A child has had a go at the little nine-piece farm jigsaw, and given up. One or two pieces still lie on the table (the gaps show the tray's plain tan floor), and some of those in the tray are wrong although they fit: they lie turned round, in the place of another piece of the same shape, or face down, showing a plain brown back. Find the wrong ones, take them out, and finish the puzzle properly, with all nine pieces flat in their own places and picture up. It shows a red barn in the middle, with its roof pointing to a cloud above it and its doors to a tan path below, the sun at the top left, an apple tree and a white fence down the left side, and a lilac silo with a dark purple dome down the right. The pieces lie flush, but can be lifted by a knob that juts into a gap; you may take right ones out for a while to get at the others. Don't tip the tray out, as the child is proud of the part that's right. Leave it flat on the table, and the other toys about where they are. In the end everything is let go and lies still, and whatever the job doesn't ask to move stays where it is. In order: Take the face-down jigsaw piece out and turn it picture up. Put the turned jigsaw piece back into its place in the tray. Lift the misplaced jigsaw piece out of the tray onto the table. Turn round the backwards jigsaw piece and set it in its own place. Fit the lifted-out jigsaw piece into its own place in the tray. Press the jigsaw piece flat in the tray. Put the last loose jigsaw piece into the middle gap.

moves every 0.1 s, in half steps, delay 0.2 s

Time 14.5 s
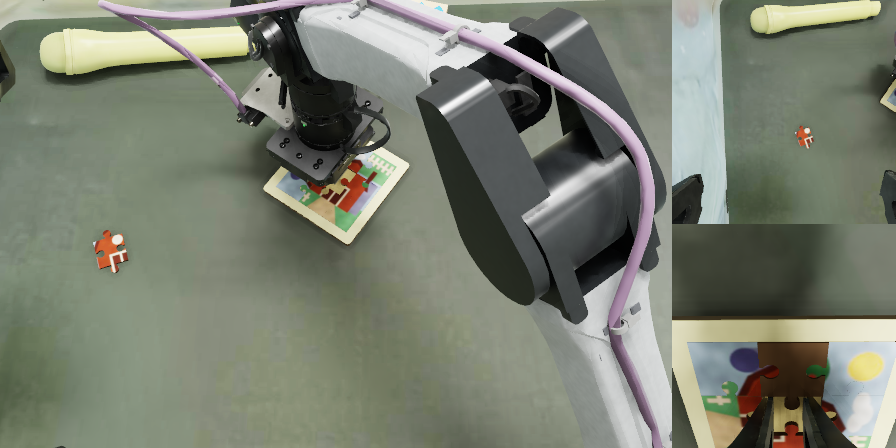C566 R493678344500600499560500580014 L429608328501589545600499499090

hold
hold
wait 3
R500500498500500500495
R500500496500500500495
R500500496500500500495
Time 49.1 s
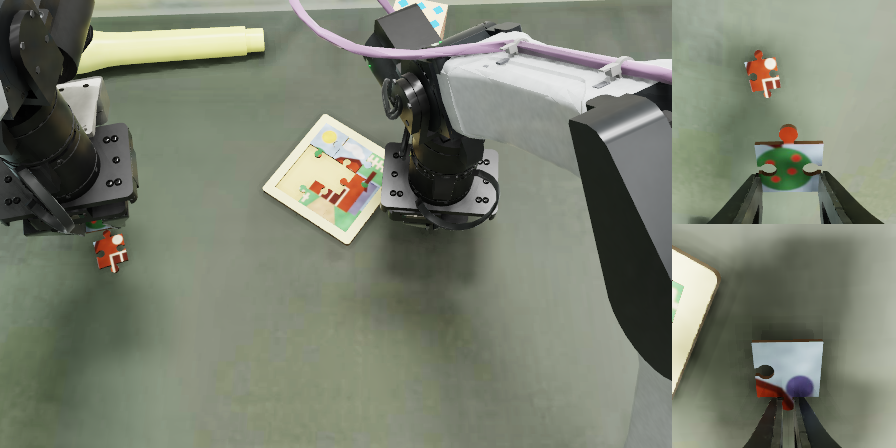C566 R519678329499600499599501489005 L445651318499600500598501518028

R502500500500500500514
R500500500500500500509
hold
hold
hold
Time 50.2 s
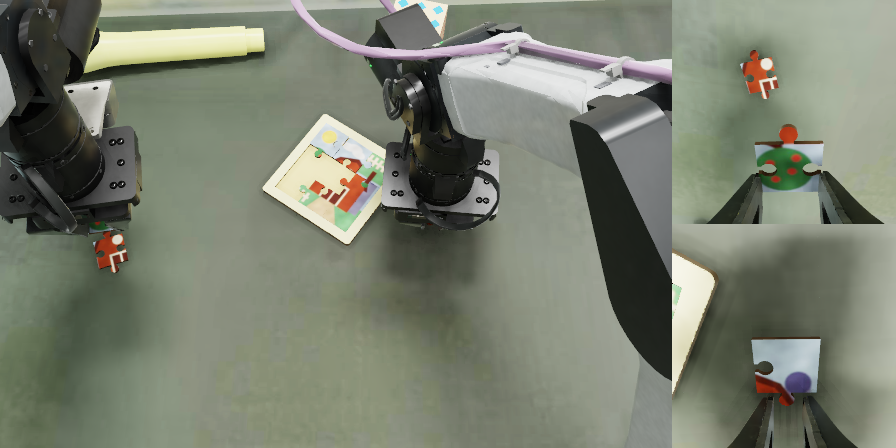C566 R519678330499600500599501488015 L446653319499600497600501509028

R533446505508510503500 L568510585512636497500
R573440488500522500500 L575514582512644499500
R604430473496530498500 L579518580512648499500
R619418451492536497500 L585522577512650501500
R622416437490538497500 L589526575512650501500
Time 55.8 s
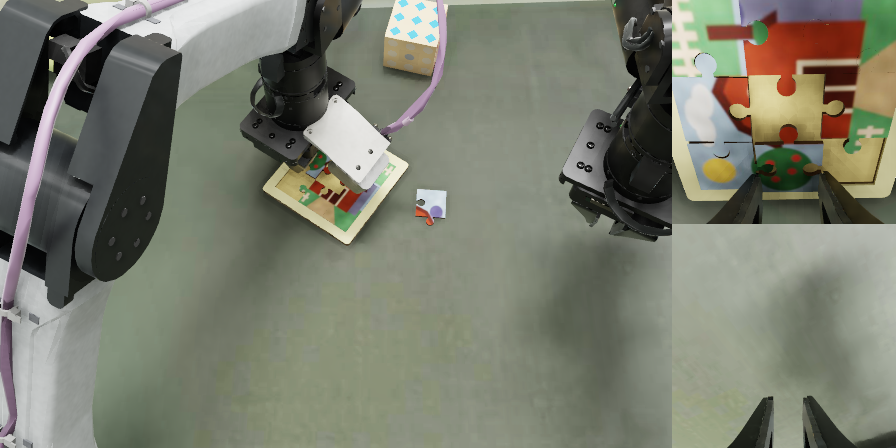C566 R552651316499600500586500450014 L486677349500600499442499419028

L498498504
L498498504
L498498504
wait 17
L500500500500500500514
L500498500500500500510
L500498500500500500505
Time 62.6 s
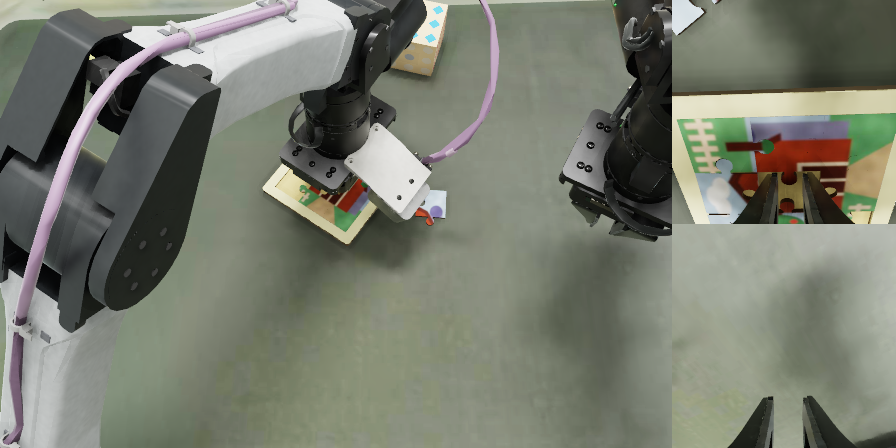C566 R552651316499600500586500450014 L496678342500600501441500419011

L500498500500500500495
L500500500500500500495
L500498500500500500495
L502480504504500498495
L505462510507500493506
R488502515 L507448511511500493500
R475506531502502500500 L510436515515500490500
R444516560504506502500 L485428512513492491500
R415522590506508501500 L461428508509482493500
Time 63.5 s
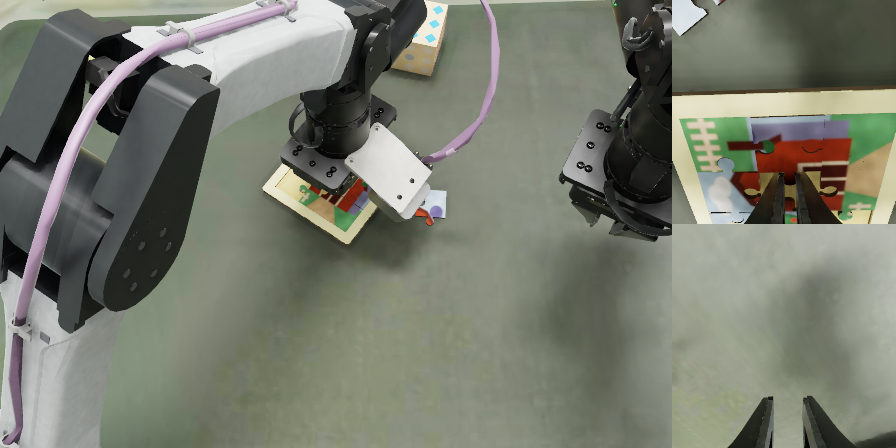C566 R552651317499600499586500449014 L496677343500600501441501420005

R387532605508512503500 L409424496504466496500
R373540606510514503500 L368418488500450498500
R359548594511518505500 L340412467496438498500
R350554585511520507500 L338410451496432498500
R350560568511520507500 L348420430494432499500
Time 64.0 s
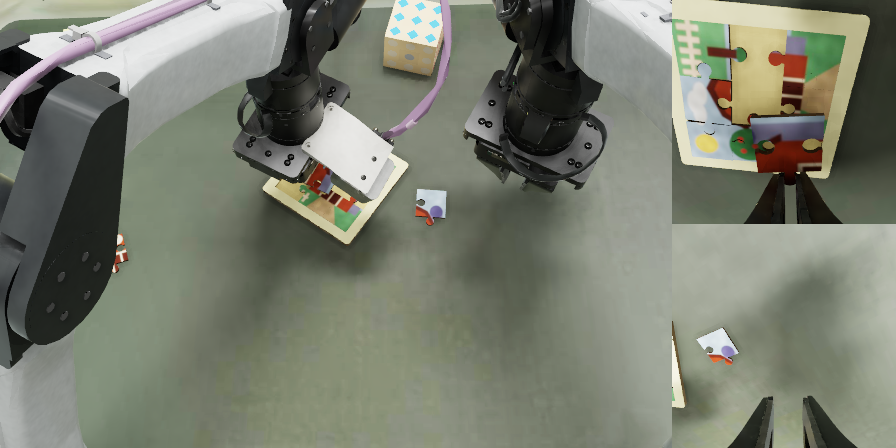C566 R533657331499600501586501449014 L483667341502600504455504411005

R355564556509520507500 L356432415492432501500
R387562536504518504500 L377446407492436501500
R418558525500516502500 L393454405492440499500
R455546513498514500500 L425464424494454499500
R477536509498510498500 L447472441496464498500
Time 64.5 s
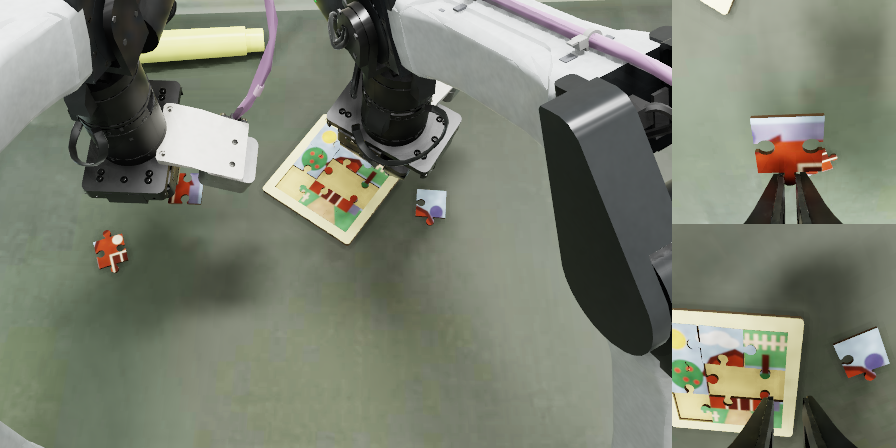C566 R507669340497600504583505445014 L453655328500600501498501400005

R486528503496506498500 L474482467498480498500
R488526501 L488486479500488498500
R488524499496500498500 L493486491502494498500
R486522500 L495486492
R488520497 L495486494
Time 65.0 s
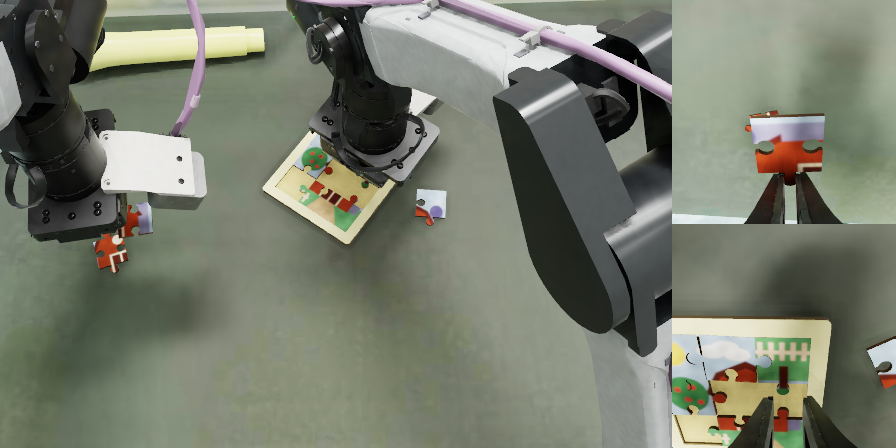C566 R504674341498600503581503441014 L445653320499600498515498401005

R488516499 L495486494
R488514499 L497486494
R490514499 L500492496
R490514499 L502496498
R490512501
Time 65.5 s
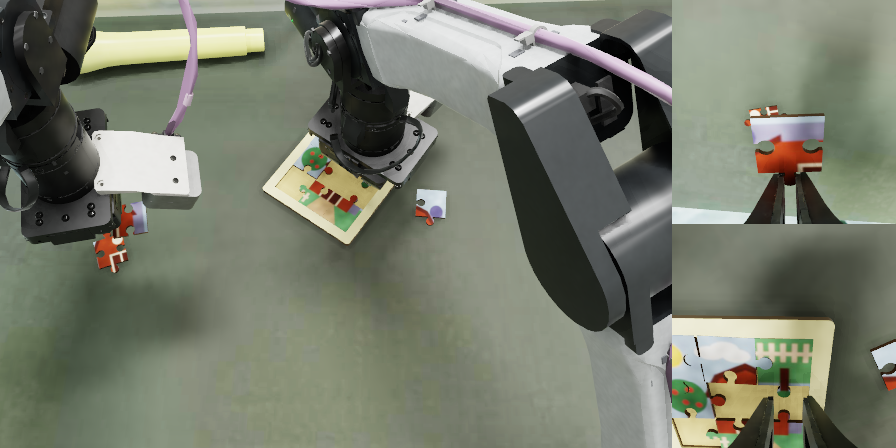C566 R504675341498600502581503441014 L444652319499600499517499401005

R492506503
R496500502
hold
hold
hold
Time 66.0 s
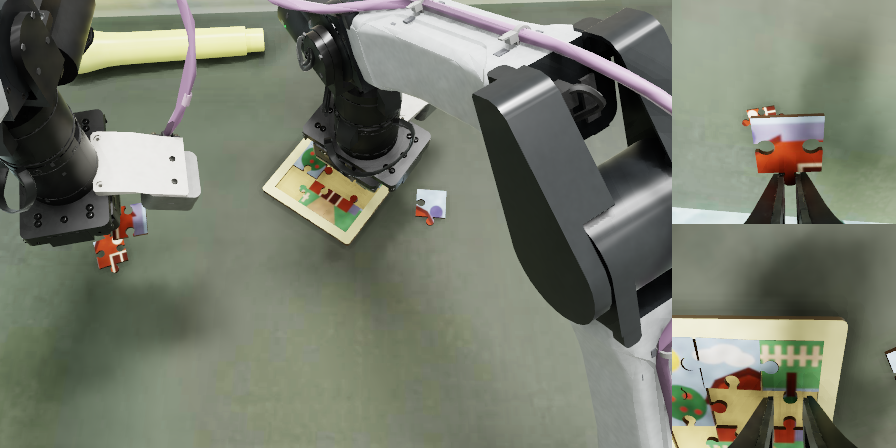C566 R502677341498600501581502441014 L444651318500600499517499401005

R500500498
R498502498
R498504496500502500500
R498504496
R500504496
R502504496
R502504496
R502504496
R502504496
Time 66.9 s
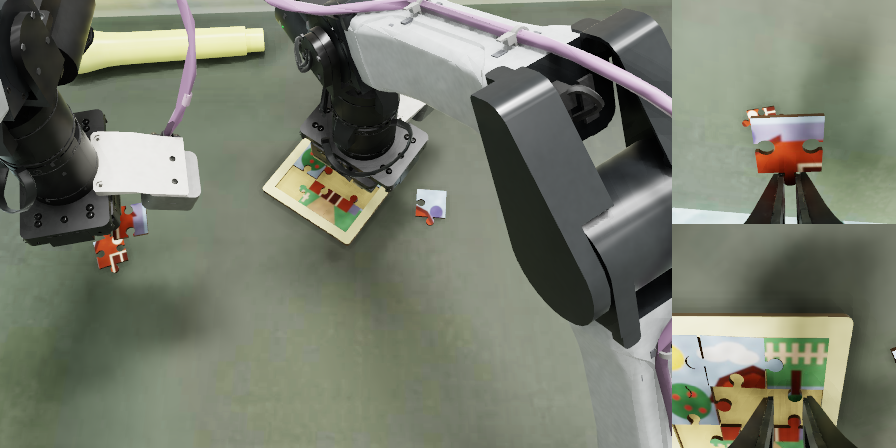C566 R502677341498600502580503440014 L444651318500600499517499401005

R502504496
R504504496
R504504496
R504504496
R502504496
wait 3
R502502500
R502506498
R502508498498500498500
R502508498
R502506500
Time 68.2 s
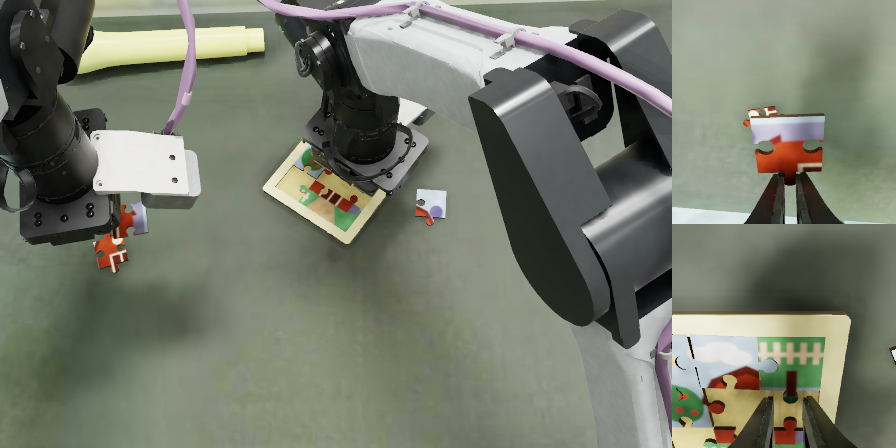C566 R502678340498600501580502440014 L444651319500600499517499401005

hold
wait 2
R500500500500500500495
R500500500500500500495
R500500500500500500495
R500500500500500500495
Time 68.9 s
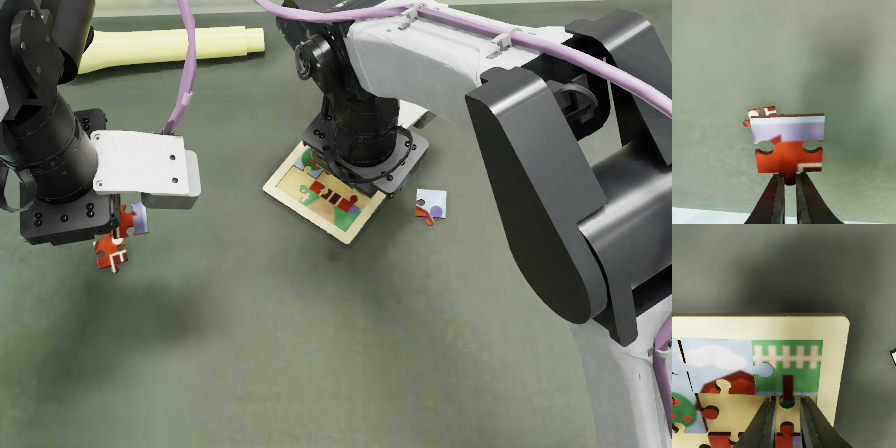C566 R502679340499600500580501440010 L444651319500600499517499401005

R500500500500500500495
R500500500500500500495
hold
R496482504504500504500
R495464509509500505506
R493450513513500507500
R492436515515500510500
R488440515515484508500
R488450515513466505500
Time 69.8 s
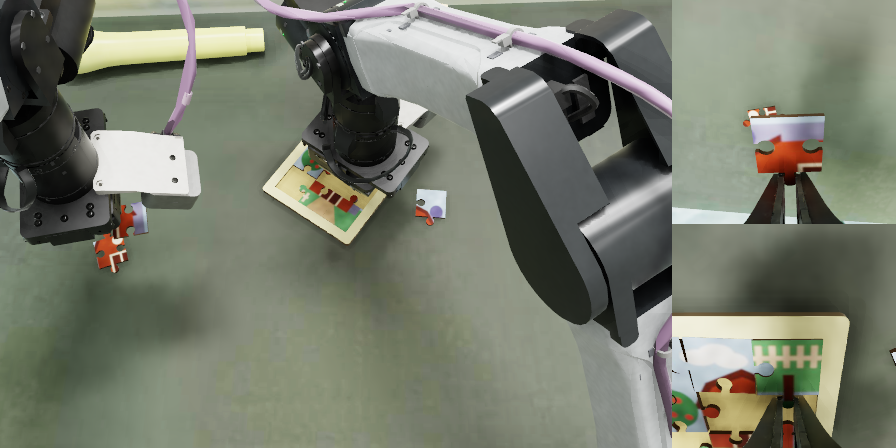C566 R502678340498600501580502440005 L444651319500600499517499401005

R485464514510430501500
R480466516512400497500
R474466521512376495500
R474472521509360493500
R478480518509352491500
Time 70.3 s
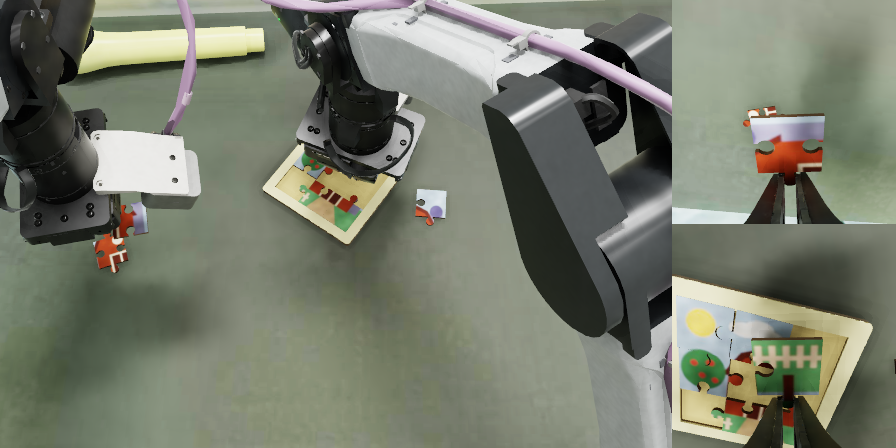C566 R500673342496600505594506467005 L444651319500600499517499401005

R481490512507348487500
R483490508507344487500
R479488510507344487500
R479486512507342489500
R479488514507342489500
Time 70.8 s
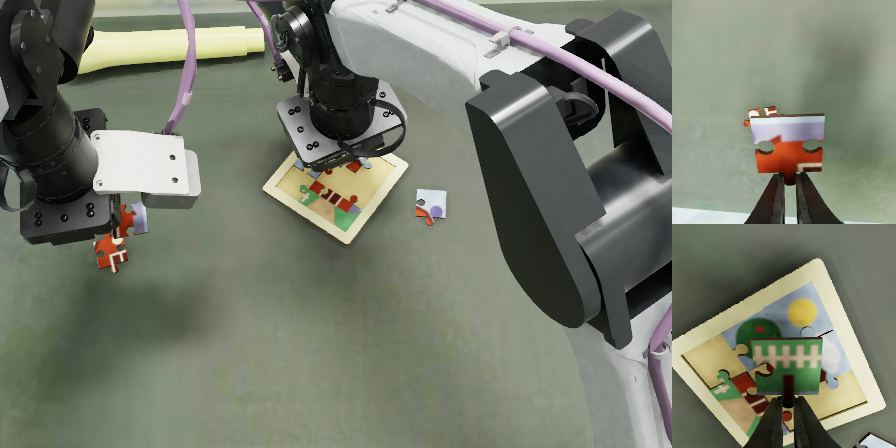C566 R496672345495600506586501550005 L445651319500600499517499401005

R479488512507342489500
R479488510507342489500
R479488508505342489500
R481490506505342489500
R482494504503352490500
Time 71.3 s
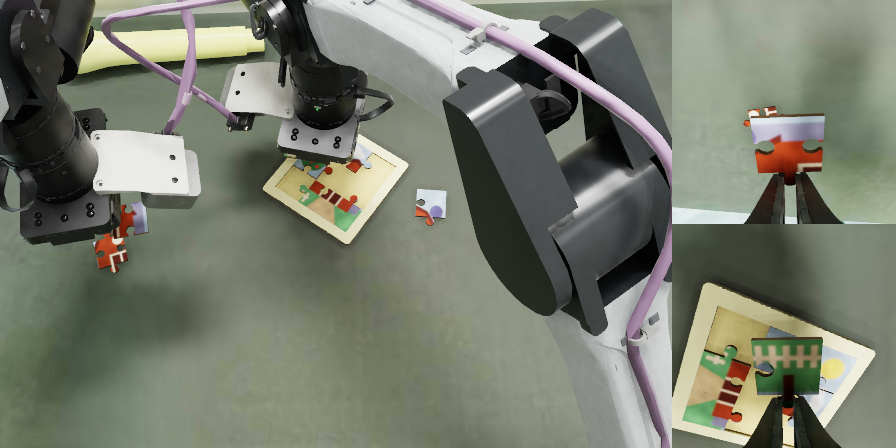C566 R492671348496600506512494599005 L445651319500600499517499401005

R486498501501360490500
R490504499499388490500
R493510495497412492500
R499514490495442492500
R499516490493464495500
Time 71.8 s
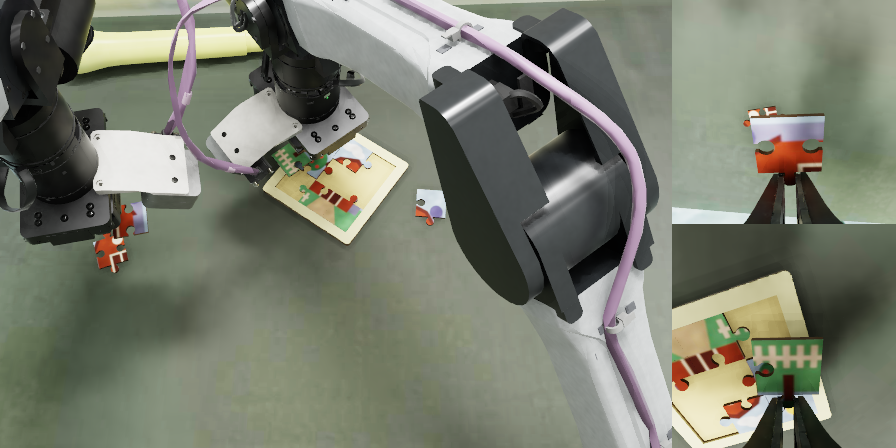C566 R488672349497600506437494578005 L445651319500600499517499401005

R499514490493480495500
R499510492494488497500
R497504492494490497500
R497498494496492498500
R497494494496494498500
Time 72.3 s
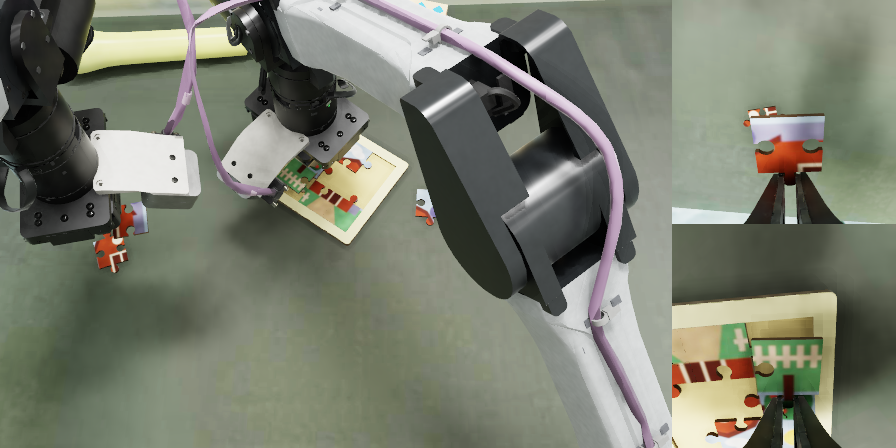C566 R488677348499600502424498565005 L444651319500600499517499401005

R499494494496494498500
R499494494
R499492494
R499492494
R499494494
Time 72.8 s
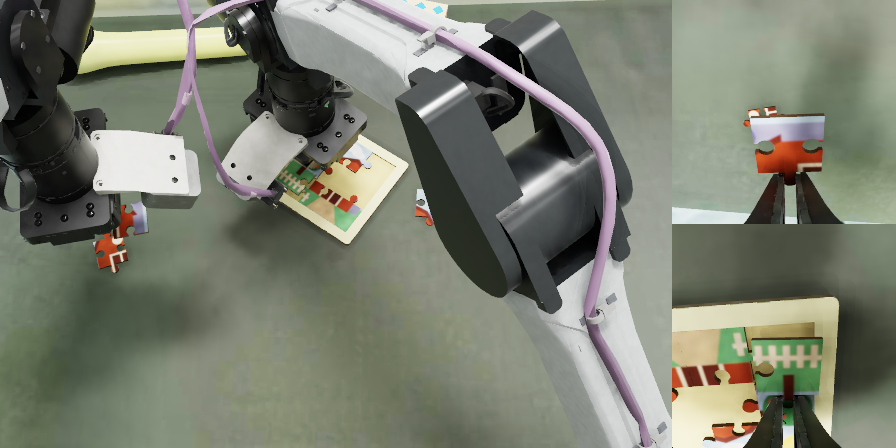C566 R488678347500600502424499564005 L444651319500600499517499401005

R500496496
R500500496
hold
hold
hold
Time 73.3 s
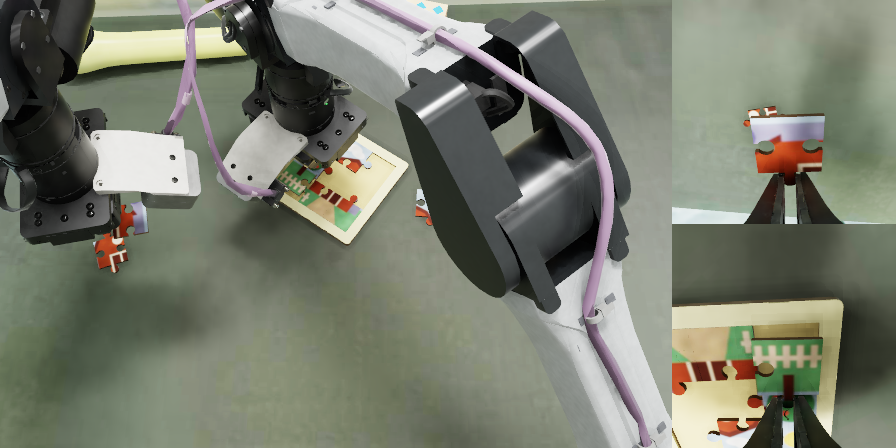C566 R488677347501600500422500563005 L444651319500600499517499401005

R498502500
R498502498
R498504498
R496506498
R498506496
R496508496
R498508498
R498508498
R500508500
R500508500
R500508500
R500508500
R500508498
R502506498
R502504500
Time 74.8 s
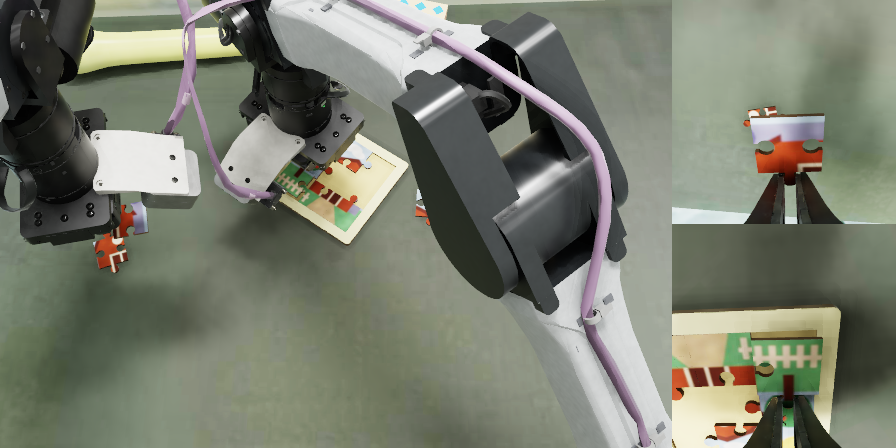C566 R488677347500600500422500562005 L444651319500600499517499401005

hold
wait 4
R504500500
R506500499
R506498501500502500500
R504496502
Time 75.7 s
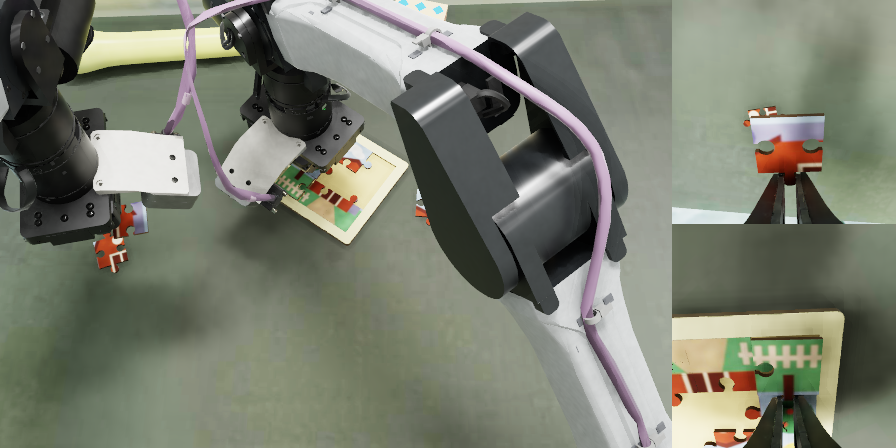C566 R488678346500600500422500562005 L444651319500600499517499401005

R502496502
R502496502
R502496502
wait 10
R500496502
R500496502
R500496502
R500496502
R500496502
hold
R500496502
hold
R500496502
hold
hold
hold
hold
hold
R498498502
R496498502
R496498502
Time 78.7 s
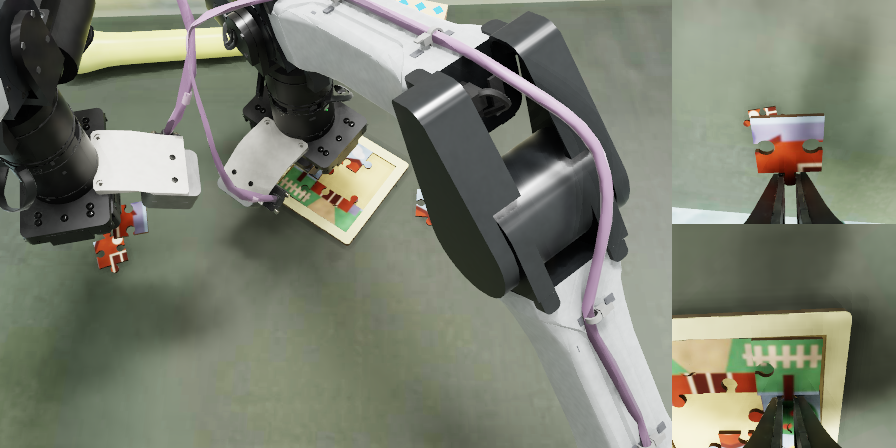C566 R488678346501600499422501563005 L444651319500600499517499401005

R498498502502502502500
R500498500500504500500
hold
hold
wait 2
R500498500500502500514
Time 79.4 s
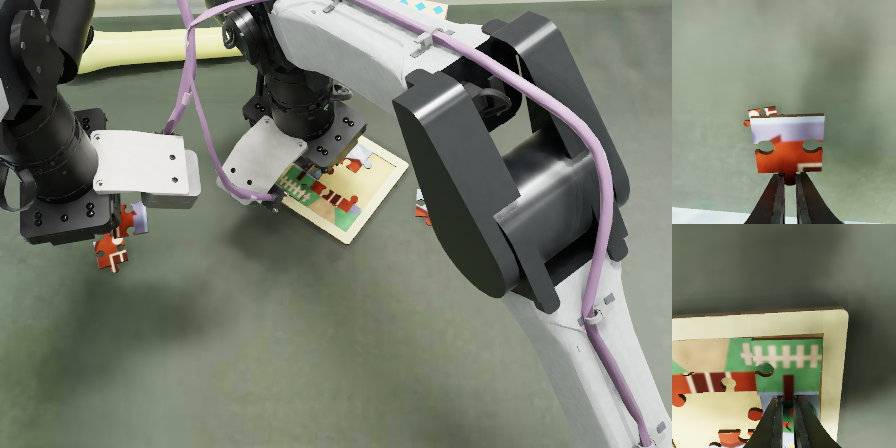C566 R488678346500600500423501564005 L444651319500600499517499401005

R500500500500500500509
hold
hold
hold
hold
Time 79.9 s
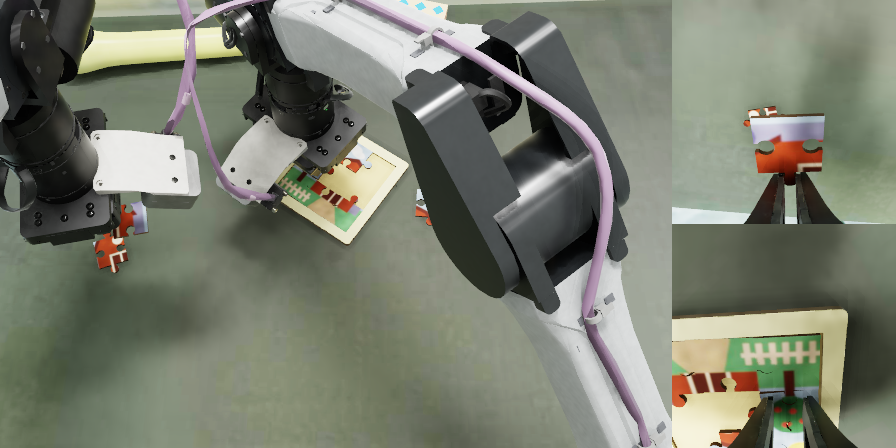C566 R488678346501600499423501564014 L444651319500600499517499401005

R496482504504500504500
R495464509509500505500
R493450511511500509500
R491442513513500509500
R511456507509512507500
R530476501505526506500
R565492491500554504538
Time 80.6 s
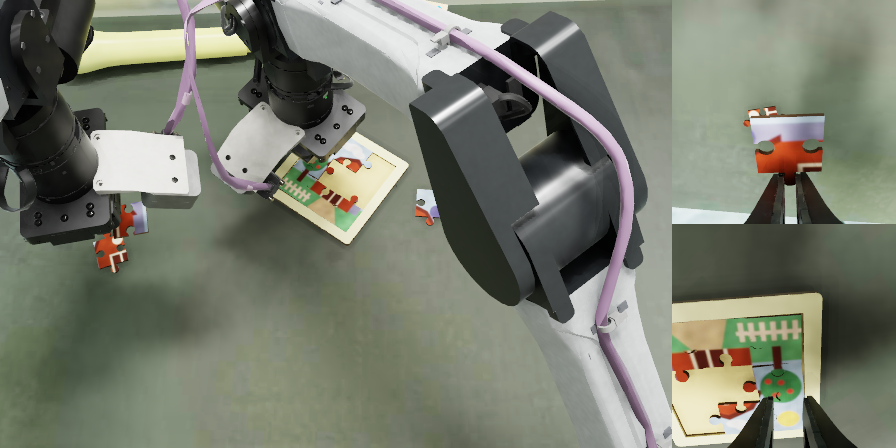C566 R487671347497600504424495564014 L444651319500600499517499401005

R591502486501576506538
R604504479503596508519
R608502478507606509500
R596506474507604509500
R588514472509600509500
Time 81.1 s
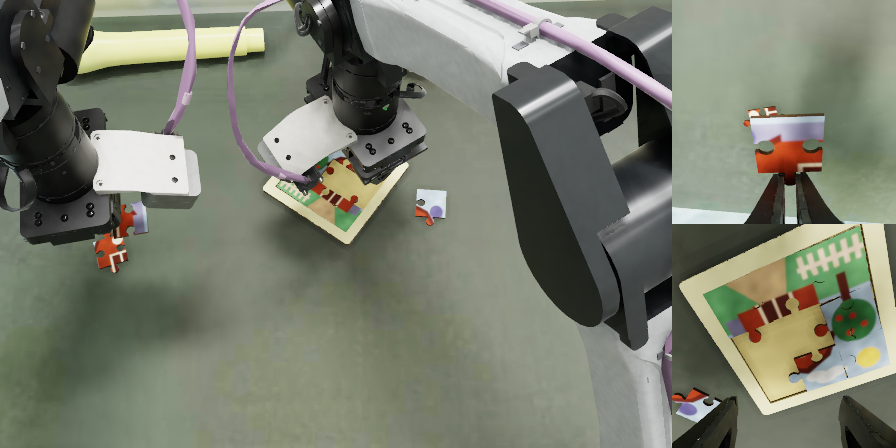C566 R504670343498600503454496589052 L444651319500600499517499401005

R562524477507580505500
R544532481502562504500
R520532496502538502500
R510532499500522500500
R506528503500512500500
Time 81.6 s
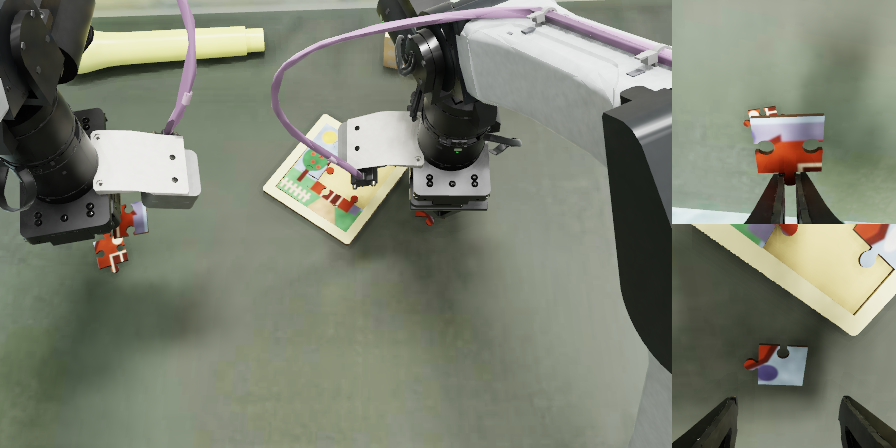C566 R520672335499600504505496600052 L444651319500600499517499401005

R506530501498506498500
R508532497496504498500
R508534495494504497500
R508532495496502496500
R506530495
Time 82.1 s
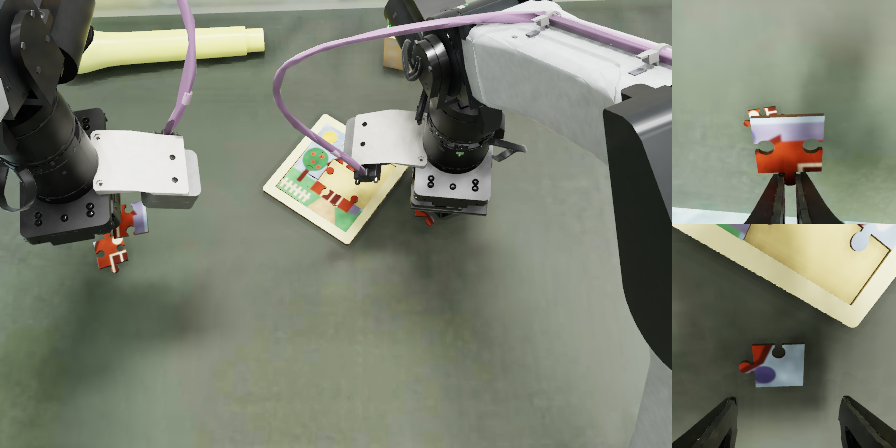C566 R521673336499600504511496599052 L444651319500600499517499401005

R506526495
R506526495
R506526495
R506522495
R504514498
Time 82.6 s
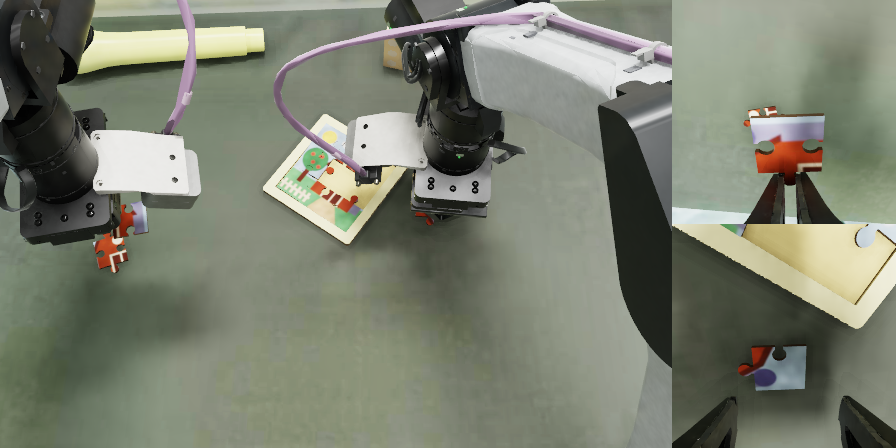C566 R522675336499600503512497599052 L444651319500600499517499401005

R500506500
hold
hold
hold
hold
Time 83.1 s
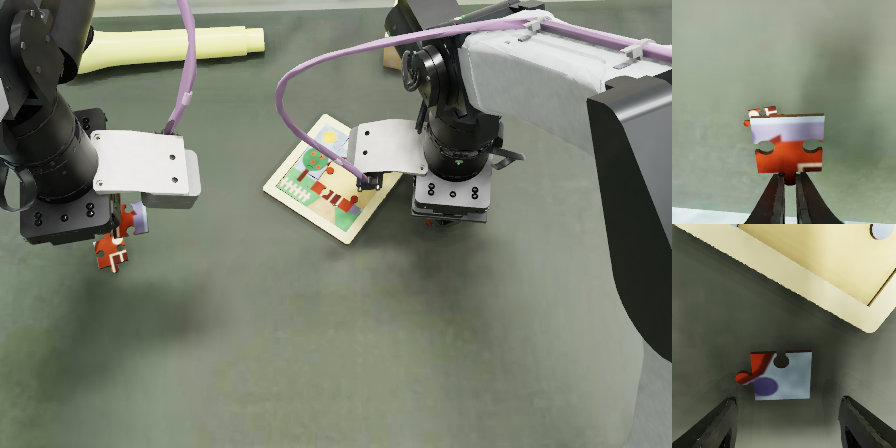C566 R522677336500600503512497599052 L444651319500600499517499401005

R500504498
R502508498498500498500
R502512496496498498500
R502514496
R500510498
R500504500
hold
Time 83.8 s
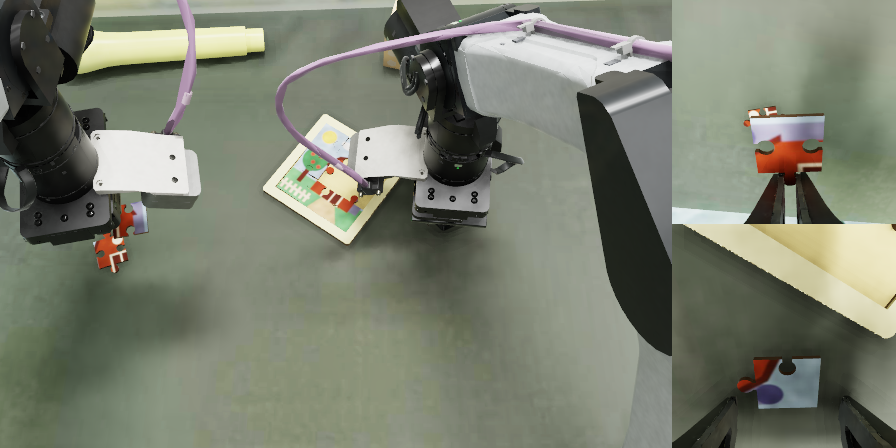C566 R522679335501600501512499599052 L444651319500600499517499401005

hold
R500502500500500500495
R500500500500500500495
R500500502500500500493
R500500502500500500493
R500500502502500500493
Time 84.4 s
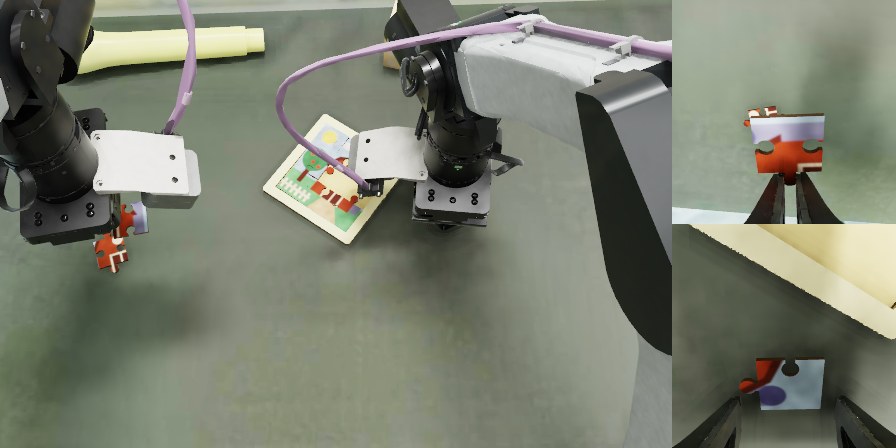C566 R522679334501600500512500599047 L444651319500600499517499401005

R500500504502500500493
R500500504502500500493
R500500502502500500493
R500500502500500500493
R500500502500500500493
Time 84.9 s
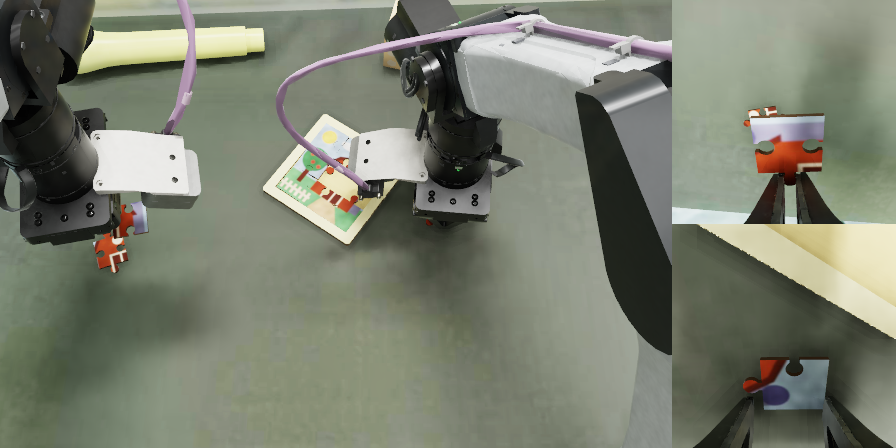C566 R522679334501600500512500599034 L444651319500600499517499401005

R500500502500500500493
R500500502500500500493
R500500502500500500495
R497482508506500503495
R496464515513500505506
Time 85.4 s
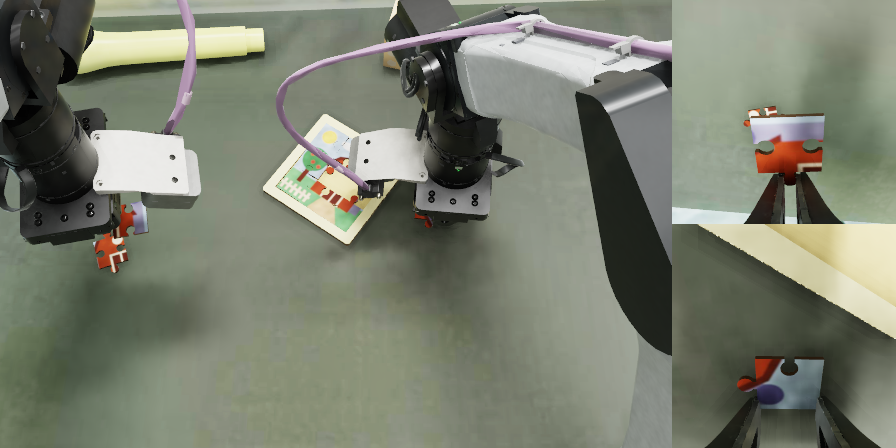C566 R522679334501600500512500599028 L444651319500600499517499401005

R494450519517500506500
R492436521521502508500
R478440522515516508500
R467452526507530507500
R439466535499558508500
